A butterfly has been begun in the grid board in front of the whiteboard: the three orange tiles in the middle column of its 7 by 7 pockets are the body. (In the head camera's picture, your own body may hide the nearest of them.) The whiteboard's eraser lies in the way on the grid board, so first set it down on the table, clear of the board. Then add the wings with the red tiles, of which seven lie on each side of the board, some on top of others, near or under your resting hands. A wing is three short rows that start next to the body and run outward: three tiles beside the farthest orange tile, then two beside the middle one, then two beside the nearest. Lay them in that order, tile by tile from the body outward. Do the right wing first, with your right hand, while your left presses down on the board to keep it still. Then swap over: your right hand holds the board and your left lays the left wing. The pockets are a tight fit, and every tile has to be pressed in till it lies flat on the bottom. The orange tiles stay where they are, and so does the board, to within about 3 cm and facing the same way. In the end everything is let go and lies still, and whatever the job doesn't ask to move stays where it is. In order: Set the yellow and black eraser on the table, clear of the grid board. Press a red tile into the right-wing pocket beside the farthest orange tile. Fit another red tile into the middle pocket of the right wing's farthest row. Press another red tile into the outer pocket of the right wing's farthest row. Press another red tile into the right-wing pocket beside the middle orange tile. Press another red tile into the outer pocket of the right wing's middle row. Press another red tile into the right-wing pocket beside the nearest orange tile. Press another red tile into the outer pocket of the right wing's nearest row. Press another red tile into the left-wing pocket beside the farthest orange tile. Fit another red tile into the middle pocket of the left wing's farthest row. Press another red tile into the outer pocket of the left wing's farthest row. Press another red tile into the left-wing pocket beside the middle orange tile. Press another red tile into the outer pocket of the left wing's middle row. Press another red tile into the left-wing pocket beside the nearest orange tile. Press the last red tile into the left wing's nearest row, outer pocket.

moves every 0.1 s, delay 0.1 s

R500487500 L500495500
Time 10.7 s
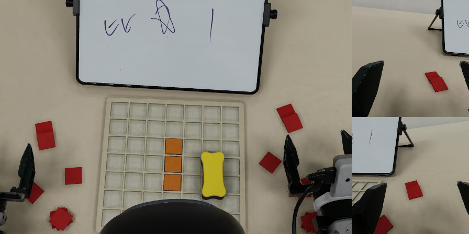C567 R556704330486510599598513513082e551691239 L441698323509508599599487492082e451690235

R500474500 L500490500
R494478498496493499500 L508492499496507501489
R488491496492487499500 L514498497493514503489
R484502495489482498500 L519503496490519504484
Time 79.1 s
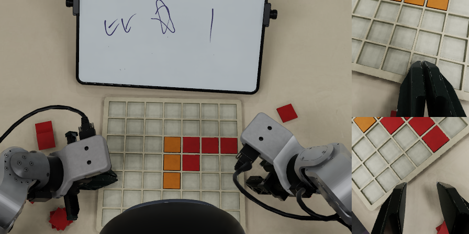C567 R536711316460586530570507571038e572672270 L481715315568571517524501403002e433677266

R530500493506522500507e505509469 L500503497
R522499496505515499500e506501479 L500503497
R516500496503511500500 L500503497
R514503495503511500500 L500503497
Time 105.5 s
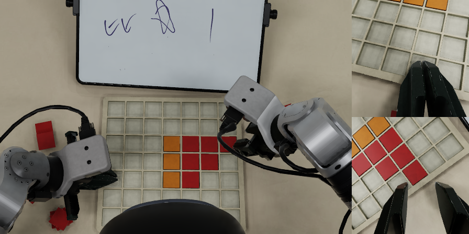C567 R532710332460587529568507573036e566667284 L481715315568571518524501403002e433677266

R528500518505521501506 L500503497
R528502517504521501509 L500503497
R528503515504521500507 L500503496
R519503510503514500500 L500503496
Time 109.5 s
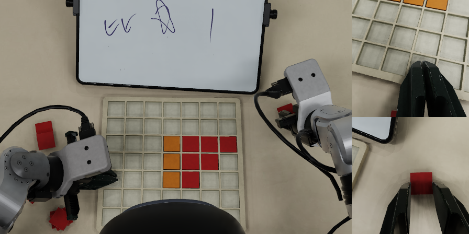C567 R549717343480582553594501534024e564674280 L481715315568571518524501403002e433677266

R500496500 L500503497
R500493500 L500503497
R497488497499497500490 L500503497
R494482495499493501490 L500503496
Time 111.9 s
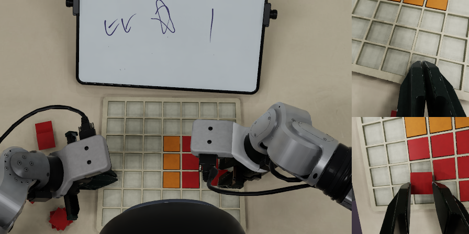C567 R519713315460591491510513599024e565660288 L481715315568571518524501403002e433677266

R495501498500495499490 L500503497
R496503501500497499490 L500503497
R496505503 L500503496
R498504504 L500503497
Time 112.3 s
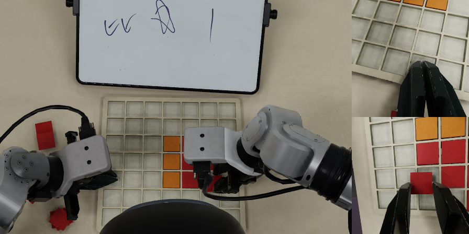C567 R517714314461592489505514599024e564661289 L481715315568571518524501403002e433677266

R500502505 L500503497
R501500504 L500503496
R500500504 L500503497
R500499503 L500503497
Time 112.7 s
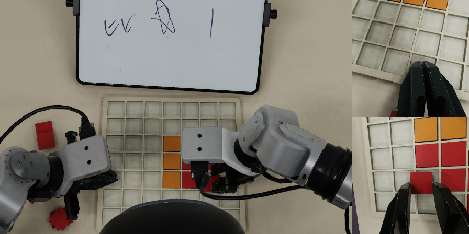C567 R517715315462592489505514599024e563661289 L481715315568571518524501403002e433677266

R500499503 L500503497
R500499503 L500503497
R500499503 L500503496
L500503496
L500503497
L500503497
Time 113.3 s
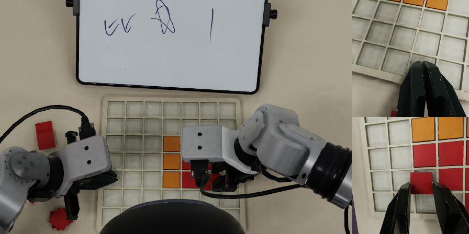C567 R517715315462592490506514599025e563661290 L481715315568571518524501403002e433677266

L500503496
R500500501 L500503496
R500501503 L500503497
R500501504 L500503497
R500501503 L500503497
R499501502 L500503496
R499501502 L500503497
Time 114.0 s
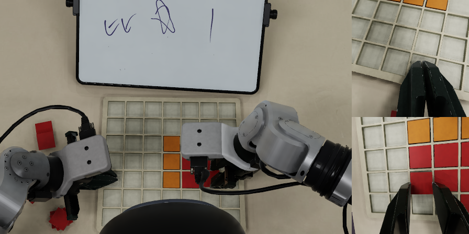C567 R516715316461591489506514599025e562661290 L481715315568571518524501403002e433677266

R499501502 L500503497
R499501502 L500503496
L500503497
L500503497
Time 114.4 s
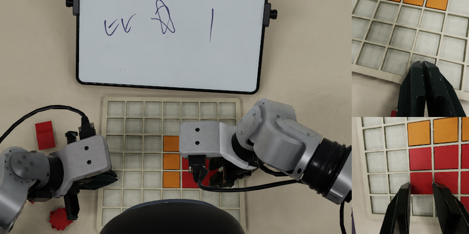C567 R516715316461591489506515599025e562661290 L481715315568571518524501403002e433677266

L500503496
L500503496
L500503496
L500503496
L500503496
L500503496
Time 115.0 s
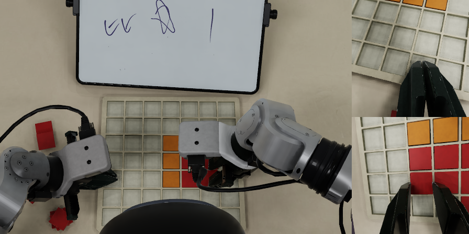C567 R516715317462592489506514599025e561661291 L481715315568571518524501403002e433677266

R500500500501500500514 L500503496
R500500500501500500510 L500503496
R500500499500500500505 L500503496
R500500497 L500503496
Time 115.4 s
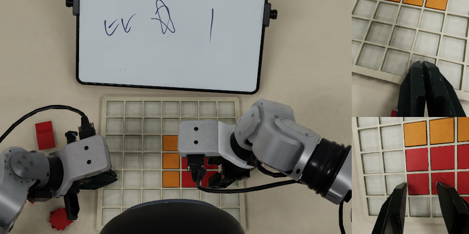C567 R516715318462592491506512599034e561661291 L481715315568571518524501403002e433677265

R500500497 L500503497
R501500498 L500503497
R501495498 L500503497
R500491499 L500503497
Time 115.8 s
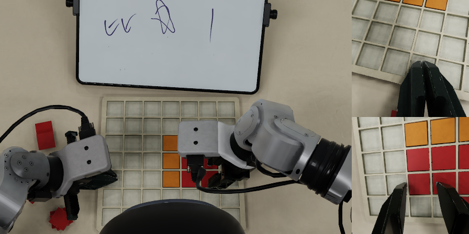C567 R516714317462592491506513599034e561661291 L481715315568571518524501403002e433677265

R500492499 L500503496
R499496499 L500503496
L500503497
L500503497
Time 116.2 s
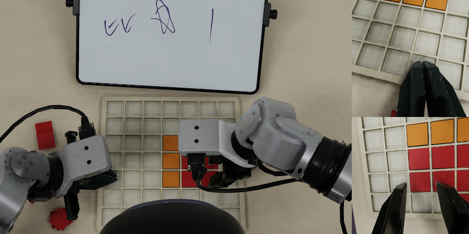C567 R516713317462592491506513599034e562660291 L481715315568571518524501403002e433677265

L500503496
L500503496
L500503497
L500503497
R498503500500500501475 L500503496
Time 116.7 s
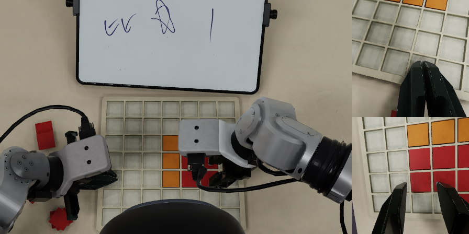C567 R516713317462592490506513599028e561661291 L481715315568571518524501403002e433677265

R495508499500500500475 L500503497
R496510499500500500488 L500503497
R499510499 L500503496
R502509499 L500503497
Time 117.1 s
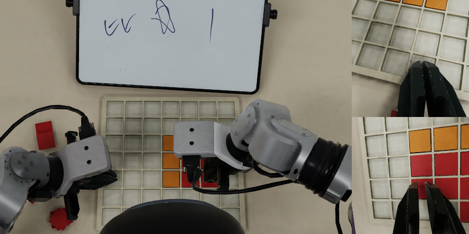C567 R514715316461591490506514599009e561662291 L481715315568571518524501403002e433677265

R502508499 L500503497
R502506500 L500503497
R502505500 L500503497
R502499500 L500497497
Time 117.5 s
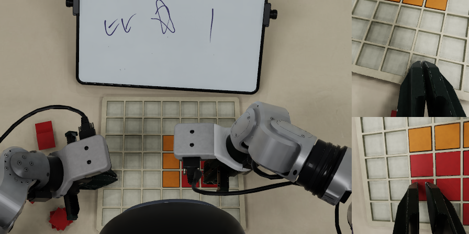C567 R514715316461591490506514599009e561662291 L481715315568571518524501403002e433677265

R502493500 L500491496
R504490500501502502500 L500486496
R504490499502503505500 L501481500
R505493499504506509500 L488486506501504503523
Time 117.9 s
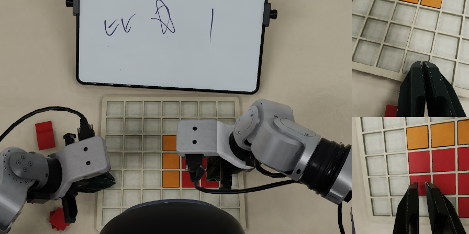C567 R516713317458590493509512599009e564661288 L480713313567573515524498403007e432675266

R505495499505507512500 L473493510501507507523
R503496500505506510500 L473498510501506507512
R502495502506505511500 L473503508500506508522
R502497502506505510500 L473503508501507508521
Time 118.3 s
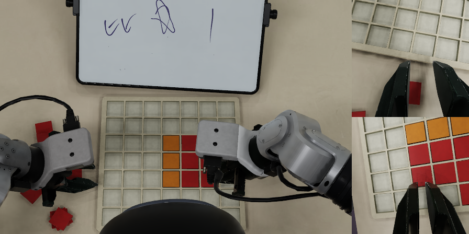C567 R519712316447585501516509598009e569663282 L470713315561579509517498402039e430672268

R504498501505506510500 L471504509501507508511
R500497501504503507500 L482501506501505505500
R503498501505505509500 L492498505501502502500
R506500500507507512500 L497496504
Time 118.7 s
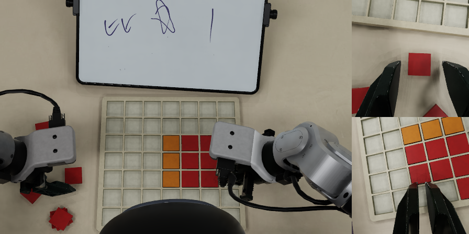C567 R521712316439579508522507597009e573664276 L464715315556583505513497401044e430670269

R507501500508507512500 L499496505
R503499503508505511500 L499495505
R501500504506503506500 L500495505
R501503502503502503500 L500496503
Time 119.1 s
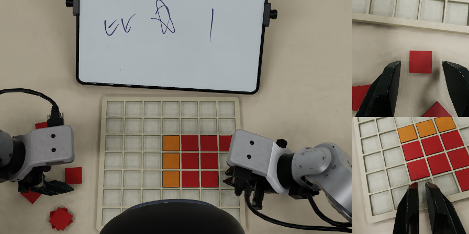C567 R522713316432571517527503596009e575665271 L464715316556583506513498401044e430670270

R502506501 L500497502
R502510499 L500498502
R502508499 L500498501e497494501
R502509496 Le497494501
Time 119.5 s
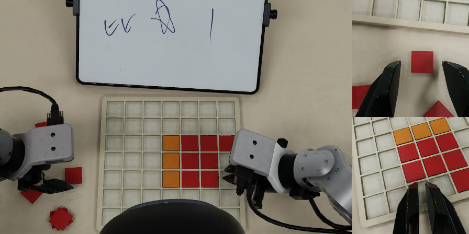C567 R522713317431570519528502596009e575666270 L464714317556583507513500401044e430669270

R502509496 L502501498
R502510495 L503501499
R502510495
R502509495
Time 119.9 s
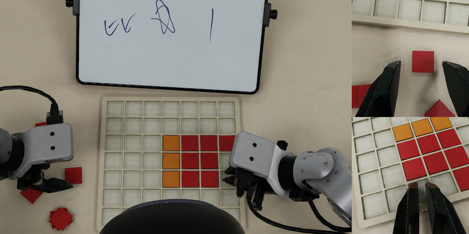C567 R522715317431570519528502596009e575667270 L464714317556583506512499401044e429669270

R502508495
R502507496
R502506496
R502505496
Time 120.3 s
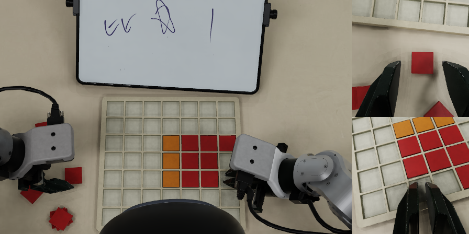C567 R522716317431570519528501596009e575667270 L464714317556582506512499401044e429668270

R502505496
R502505496
R502505496
R502505496
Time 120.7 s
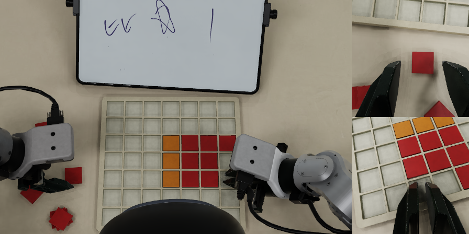C567 R522716317430569519528501596009e575667269 L464714317556582506512499401044e429668270

R502504496
R502504497
R502504497 L500503499500501500494
R502504497 L500506498500501500494
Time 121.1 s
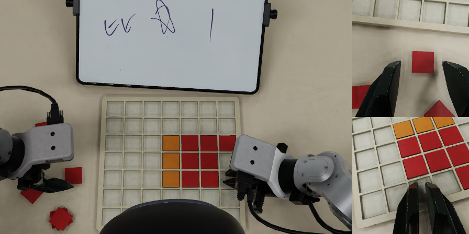C567 R522716317430569519528501596009e575667269 L464714317556582506512499401043e429668270

R502504497 L500509498500502500500
R502504497 L501509498
R502504497 L500508498
R502504497 L500505498
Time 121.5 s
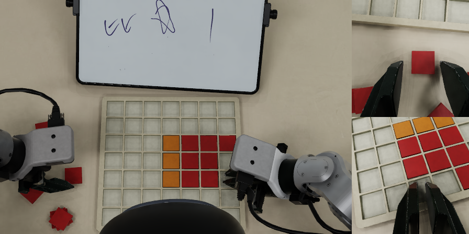C567 R522716317430569519528501596009e575667269 L464716316557582506511499401039e430669270

R502504497 L500504498
R502504497 L501503498
R502504497 L501503498
R502504497 L501503498
R502504497 L501503498
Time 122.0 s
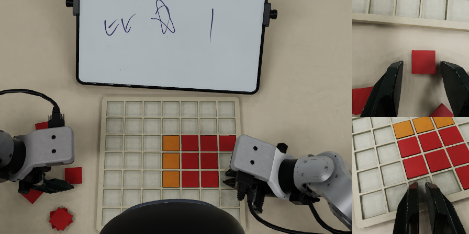C567 R522716317430569519528501596009e575667269 L464716316557582505511499401039e430669270

R502504497
R502504497
R502504497
R502504497 L500500499500500501493
R502504497 L500500499500500501493
R502504497 L500500498500500500477
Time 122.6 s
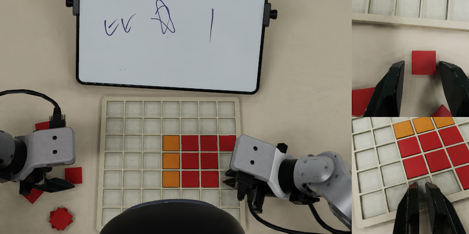C567 R522716317430569519528501596009e575667269 L465717316556583506511500401029e430669270

R502504497 L499500499500500500479
R502504497 L499500499500500500489
R502504497 L498500499500500500489
R502504497 L498500499500500500489
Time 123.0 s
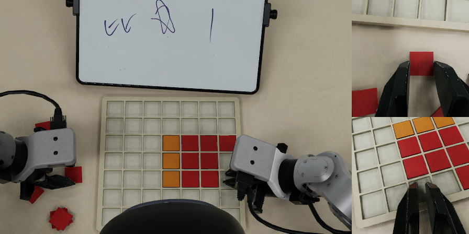C567 R522716317430569519528501596009e575667269 L465717316556582506510500401024e430669270

R502504497 L499497500
R502504497 L499493500
R502504497 L509487503498501502490
R502504497 L520481508498502503490
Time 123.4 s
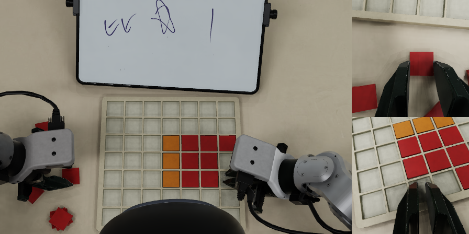C567 R522716317430569519528501596009e575667269 L464715316555584505511499401024e431669272

R502504497 L531484512497502505490
R502504497 L535492512496502507490
R502504497 L535496513496502508490
R502504497 L532499513496502509490
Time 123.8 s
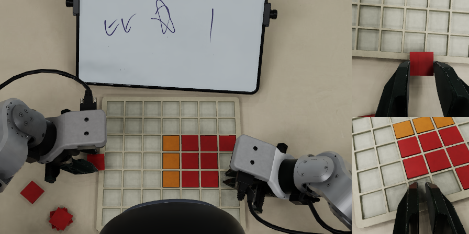C567 R522716317430569519528501596009e575667269 L479711321549587498506495400024e438668281

R502504497 L527501513496501508490
R502504497 L523502511497501507490
R502504497 L518501510497501506490
R502504497 L513500508499501505490e517489513
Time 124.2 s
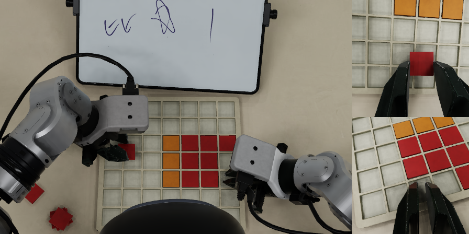C567 R522716317430569519528501596009e575667269 L487711325542590493505490401025e446666289

R502504497 L511500508499500504490e514489511
R502504497 L511500505
R502504497 L511500505499501502490
R502504497 L510499506
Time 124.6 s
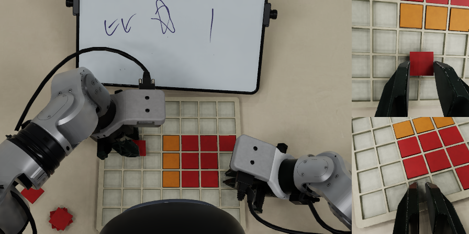C567 R522716317430569519528501596009e575667269 L489713326540591491506488401025e451664292

R502504497 L510498506
R502504497 L509498506501501502490
R502504497 L510497506
R502504497 L507497506
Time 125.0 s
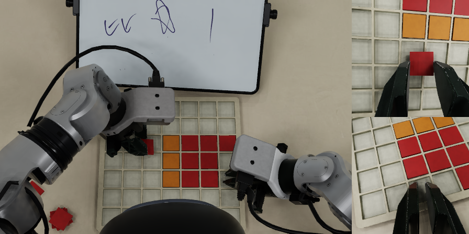C567 R522716317430569519528501596009e575667269 L493713327538592490506487401025e454664293

R502504497 L503497505
R502504497 L502496504
R502504497 L503495503
R502504497 L503495503
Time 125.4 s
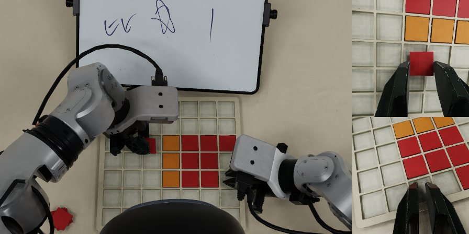C567 R522716317430569519528501596009e575667269 L493714327538592490506487401025e456664293

R502504497 L503495503
R502504497 L503496503
R502504497 L502497502
R502504497
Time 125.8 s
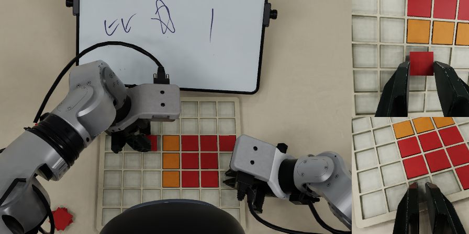C567 R522716317430569519528501596009e575667269 L493712328538592491505488401025e456663294

R502504497
R502504497
R502504497 L500503500
R502504497 L501506499500501500490
R502504497 L501507499
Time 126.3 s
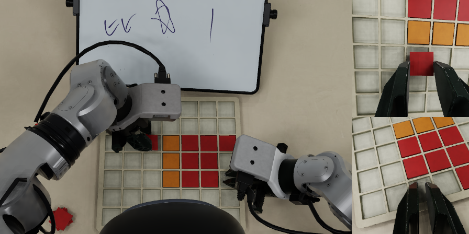C567 R522716317430569519528501596009e575667269 L494713328538592491504488401025e456663294

R502504497 L500506499
R502504497 L500504500
R502504497 L500503500
R502504497 L500502499
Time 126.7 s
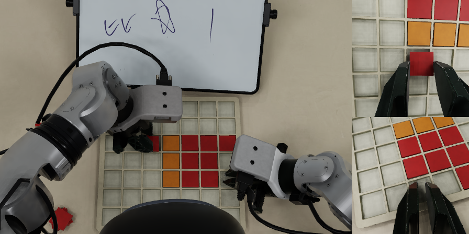C567 R522716317430569519528501596009e575667269 L494714328538592490504488401025e457664294

R502504497
R502504497
R502504497
R502504497
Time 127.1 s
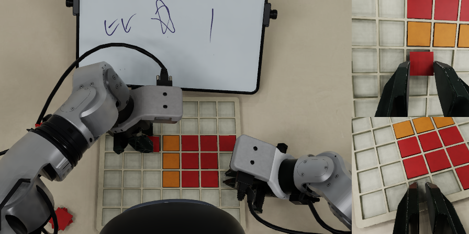C567 R522716317430569519528501596009e575667269 L494714328537592490504488401025e457664294

R502504497
R502504497
R502504497 L500500501
R502504497 L500500502
R502504497 L501500503
R502504497 L502499504
R502504497 L503499504
R502504497 L503499504
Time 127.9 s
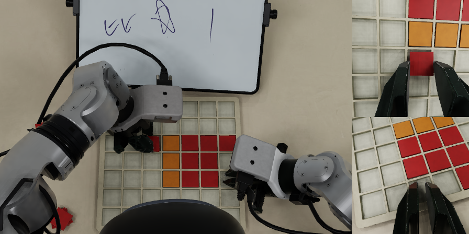C567 R522716317430569519528501596009e575667269 L494714329538592490504488401025e458664294

R502504497 L502499503
R502504497 L502499502
R502504497 L502499502
R502504497 L502499502
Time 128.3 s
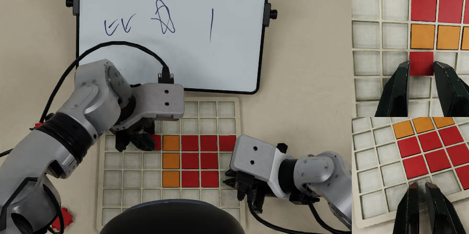C567 R522716317430569519528501596009e575667269 L495714329538592490504487401025e459663294

R502504497 L502499502
R502504497 L502499502
R502504497 L501499502
R502504497
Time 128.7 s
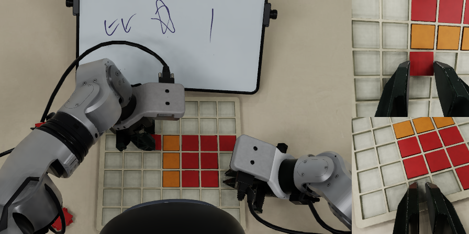C567 R522716317430569520528501596009e575667269 L495714329537592490504487401025e459663294

R502504497
R501504497
R501504497
R502504497 L501500500500500500514
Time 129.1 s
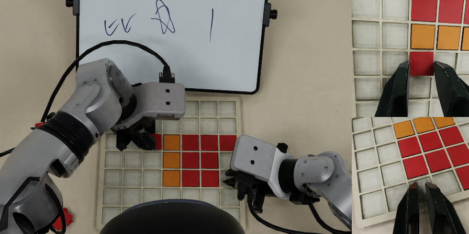C567 R522716317430569520528501596009e575667269 L495714330537592490504488401026e460663294

R501503497 L501499500500500500509
R501503497
R501503497 L498501498
R501503497 L498501498
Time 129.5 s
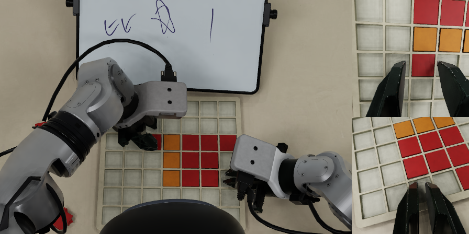C567 R522716317430569520528501596009e575667269 L495714330538592491504489401034e460663294

R501503497 L498501498
R501503497 L499496499
R501503497 L499492499
R501503497 L501493499
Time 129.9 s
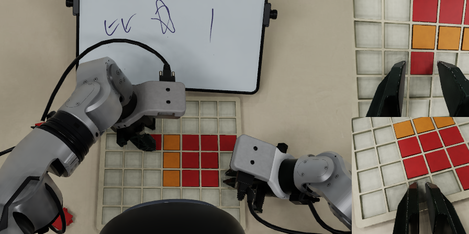C567 R522716317430569520528500596009e575667269 L494713330537592490504488401034e459663295

R501503497 L501495500
R501503497 L502498500
R501503497 L502498500
R501503497 L502498501
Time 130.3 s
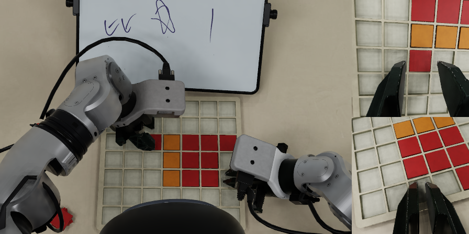C567 R522716317430569520528500596009e575667269 L495712330537592490504488401034e459662295

R501503497 L502498501
R501503497
R501503497
R501503497
R501503497 L502504499500500500475
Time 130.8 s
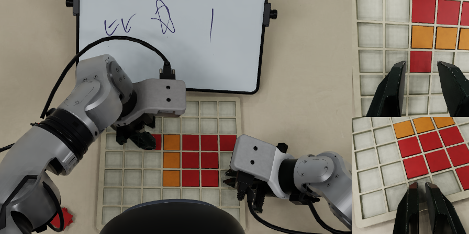C567 R522716317430569520528500596009e575667269 L495712330537592491504488401034e459662295

R501503497 L503509498500500500475
R501503497 L502510499500500500488
R501503497 L499511499
R501503497 L498508500
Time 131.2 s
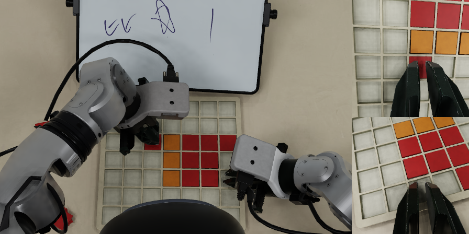C567 R522716317430569520528500596009e575667269 L496714329538592490504488401009e460663295

R501503497 L498507499
R501503497 L498505499
R501503497 L498505499
R501503497 L498499499
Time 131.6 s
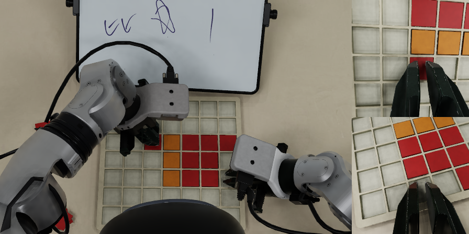C567 R522716317430569520528500596009e575667269 L496714329538592490504488401009e458663294

R501503497 L498493499
R501503497 L489489500502498500500
R501503497 L480488501504497498500
R501503497 L471491500506496495514
R501503497 L468495500507497494514
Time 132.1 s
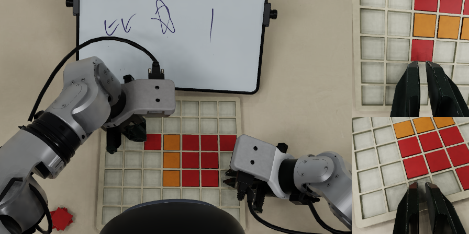C567 R522716317430569520528500596009e575667269 L488711330539592496508492401015e452663292

R501503497 L467495501508497493507
R501503497 L468496502509497493513
R501503497 L467497503509497493512
R501503497 L467497504510497493506
